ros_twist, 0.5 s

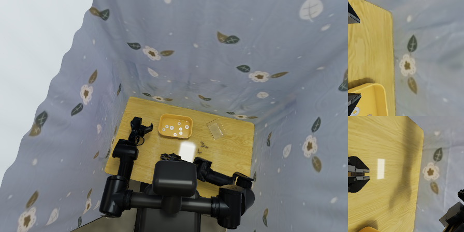R 249 76 53, 28 85 -45, 96 -23 16, 7. L 458 219 161, 80 -15 -58, -18 -98 1, 107. Camera 64 6 1420, 34 1 -94, 8 -100 2

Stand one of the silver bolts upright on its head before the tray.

right_twist: {linear: {x: -0.009, y: 0.044, z: -0.013}, angular: {x: 0.29, y: 0.05, z: -0.02}}
right_gripper: {position: 0.000}
left_twist: {linear: {x: 0.000, y: 0.000, z: 0.000}, angular: {x: 0.00, y: 0.00, z: 0.00}}
left_gripper: {position: 0.107}
